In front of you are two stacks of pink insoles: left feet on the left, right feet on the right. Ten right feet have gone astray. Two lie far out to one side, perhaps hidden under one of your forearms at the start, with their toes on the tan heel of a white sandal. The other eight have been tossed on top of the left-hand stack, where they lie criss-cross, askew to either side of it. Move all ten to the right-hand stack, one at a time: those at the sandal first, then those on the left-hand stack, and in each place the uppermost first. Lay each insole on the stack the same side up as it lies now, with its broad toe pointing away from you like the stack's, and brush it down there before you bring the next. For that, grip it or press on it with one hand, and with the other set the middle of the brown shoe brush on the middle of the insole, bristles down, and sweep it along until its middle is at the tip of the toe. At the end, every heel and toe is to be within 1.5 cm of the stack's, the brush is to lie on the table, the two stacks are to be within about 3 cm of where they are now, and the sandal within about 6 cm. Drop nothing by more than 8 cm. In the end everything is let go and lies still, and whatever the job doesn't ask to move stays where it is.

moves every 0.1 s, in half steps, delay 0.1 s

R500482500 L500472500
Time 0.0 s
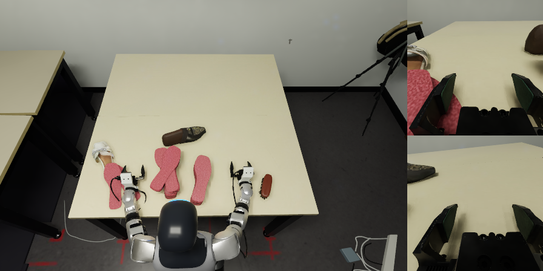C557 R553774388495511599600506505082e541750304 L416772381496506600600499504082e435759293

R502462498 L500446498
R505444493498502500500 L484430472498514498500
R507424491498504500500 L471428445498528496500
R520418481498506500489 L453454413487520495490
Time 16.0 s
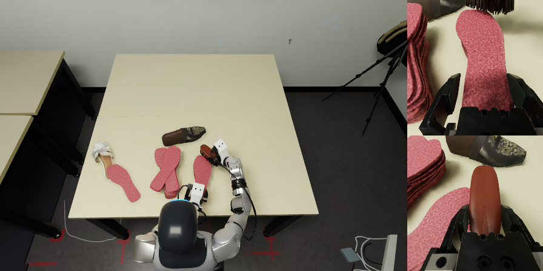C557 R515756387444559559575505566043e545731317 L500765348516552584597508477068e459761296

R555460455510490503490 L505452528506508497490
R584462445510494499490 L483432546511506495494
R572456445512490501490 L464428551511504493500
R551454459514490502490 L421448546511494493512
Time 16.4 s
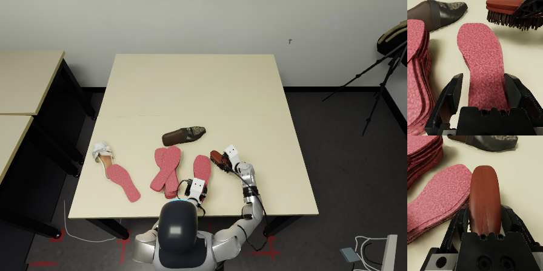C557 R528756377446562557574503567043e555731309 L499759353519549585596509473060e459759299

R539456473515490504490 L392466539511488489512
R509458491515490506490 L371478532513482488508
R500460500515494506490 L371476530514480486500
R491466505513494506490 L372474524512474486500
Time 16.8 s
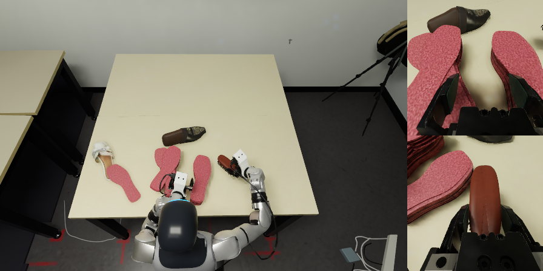C557 R536754372446562556573502569043e560730303 L480756359515546588598507480072e447759300

R493468505511496507490 L367476520511470489500
R493468507511496505490 L362476511509464491500
R493468507511496505490 L361478501509462493500
R493474505509496505490 L362480491507458493500
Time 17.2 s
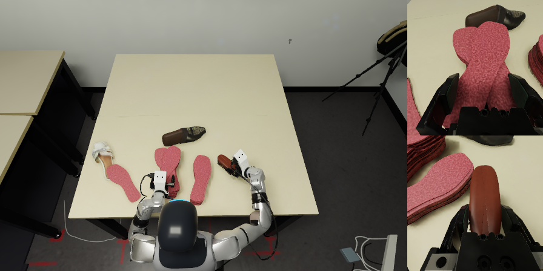C557 R536753372445561557572501569043e560730303 L457756361500543590600504498072e435758294

R494482503506496503490 L359482483505454495500
R498490502 L360482479502452498500
R500494502 L358482475502450500500
R502498500 L364496472500450500500
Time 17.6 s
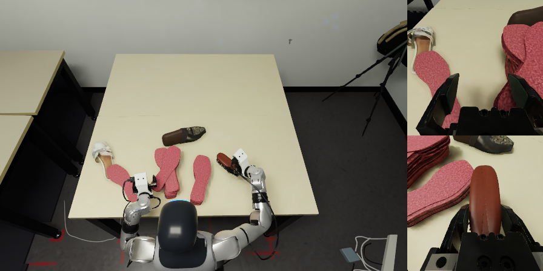C557 R535750372442558558571500571043e560729303 L434755357478544587597503523072e429758286

L369508470500448500500
L408542473502450500500
L441570475504452503500
L475572481506466503500
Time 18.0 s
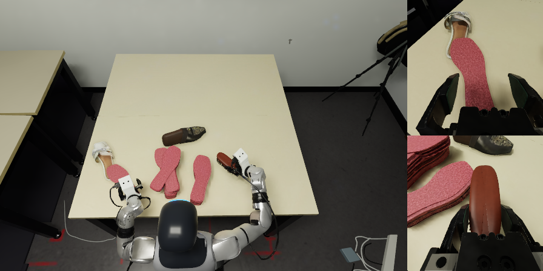C557 R535750373442557558571500571043e560729303 L416763352456549576587503548072e428758280

L489550489507476507500
L492518499509486507500
L492500503507492505500
L490488503505496505500
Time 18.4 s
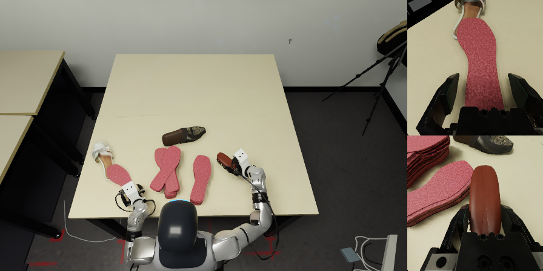C557 R535750372442558558571500571043e560729303 L415773349447548570581504559072e434762275

L492488501
L492488501
L492488503504498503500
L492488503
L494490503
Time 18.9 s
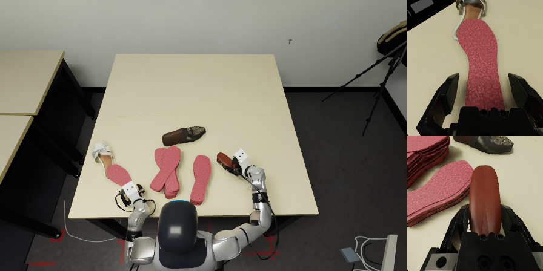C557 R535750372442558558571500571043e561729303 L415773349446547570580505559072e434762275

L496494500
L498494500
hold
hold
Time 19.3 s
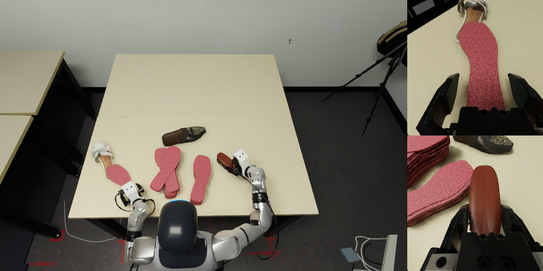C557 R535750372442558558571500571043e561729303 L414772350445545570580504560072e434762275

hold
hold
L500514500
L502526502500500498500
L500534500498498498500
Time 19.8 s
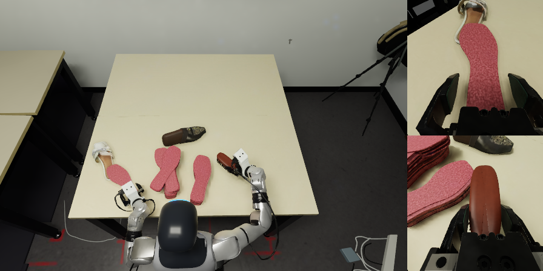C557 R535750372442558558571500571043e561729303 L414772350445545570580504560072e434762275

L502534500
L502528498
L502526498496500498500
L502524498
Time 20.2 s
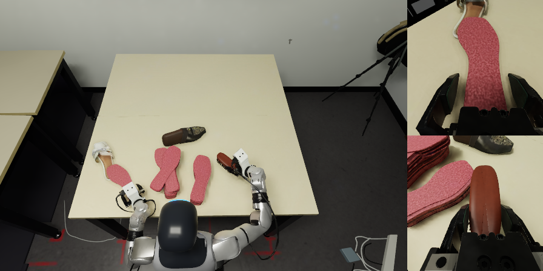C557 R535750372442558558571500571043e561729303 L414776350445545570579504561072e435762274

L503526496
L503524496
L504518498500500498472
L502512498500500498472
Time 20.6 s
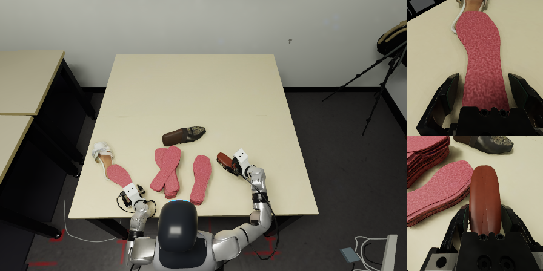C557 R535750372442558558571500571043e561729303 L414779350445546570579504561066e435763273

L502510496498500498483
L502508496498500498487
L502508496498500498487
L502508496496500498488
L502508496
L502508496
L502506498
L502506498
L502506498
L502504498
L502504498
L502504498
L502504498
L502504500
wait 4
L500476500
L500448498500502500490
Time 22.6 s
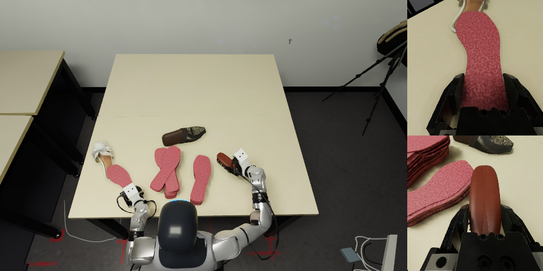C557 R535750372442558558571500571043e561729303 L414779350445546569579503561057e435762274

L508420497500518500490
L510394501506530501490
L512390503508540503490
L518398502508544501490
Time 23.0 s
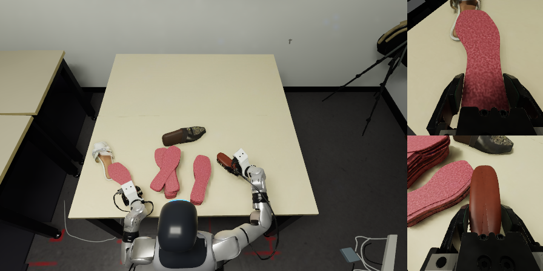C557 R535750372442558558571500571043e561729303 L416770348453551573586507550057e430760275

L522406501508546499490
L530410500508546497490
L561426505510546497490
L594444511510544497490
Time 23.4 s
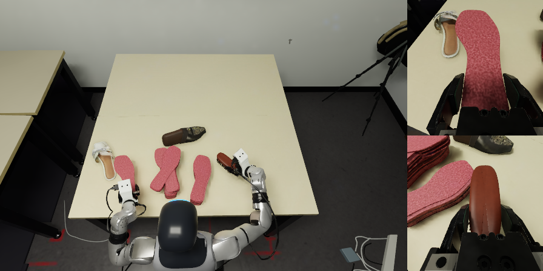C557 R535750372442558558571500571043e561729303 L420758347475551582596507525057e422754276

L621466513510540497490
L633480514508536497490e503496544
L639490513507532495490e514504551
L637492516507530495490
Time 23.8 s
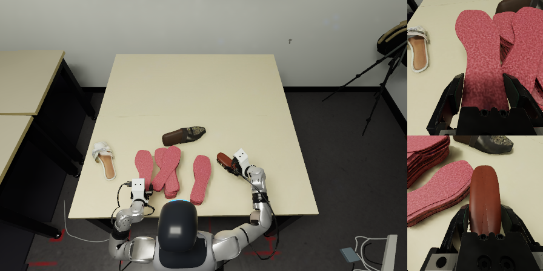C557 R535750372442558558571500571043e561729303 L440754349496550587600506501057e422753282

L635496514507530493490
L628498513505528495490
L598496512506520497490
L574496511504514498490
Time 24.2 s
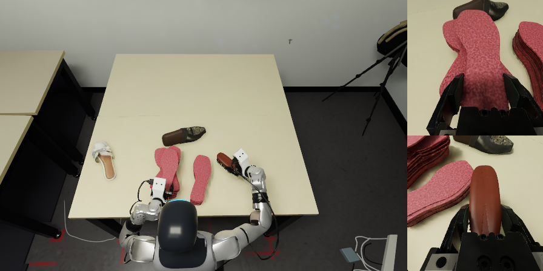C557 R535750372442558558571500571043e561729303 L465754351516548586598503480056e429755292

L533492510504504500490
L511488509506500499490e497492512
L497486508506496497490e491492505
L495482511507496495490
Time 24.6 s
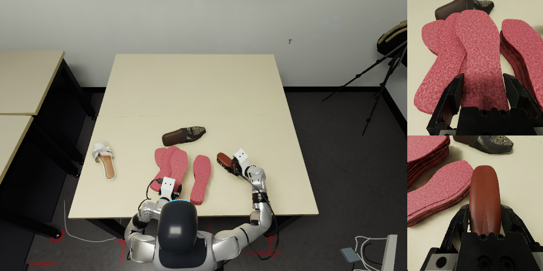C557 R535750372442558558571500571043e561729303 L472756351520549585597505475056e433756296

L499480510507496493490
L497480508507496495490
L497482508506496497490
L497488504
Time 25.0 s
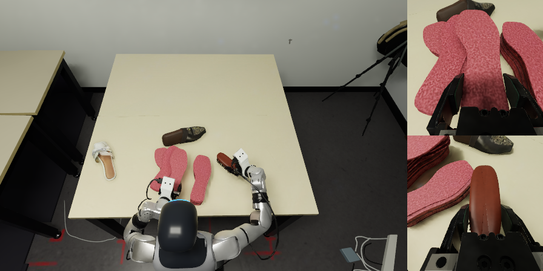C557 R535750372442558558571500571043e561729303 L472755351520548586597503476056e432755296

L498494502
hold
hold
hold
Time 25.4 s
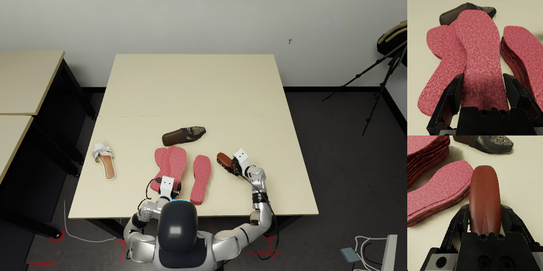C557 R535750372442558558571500571043e561729303 L471754352519546587597504477056e432755297

hold
L524502499498508498490
L548502500498514498490
L574508499494518501490
L586514496492518503490
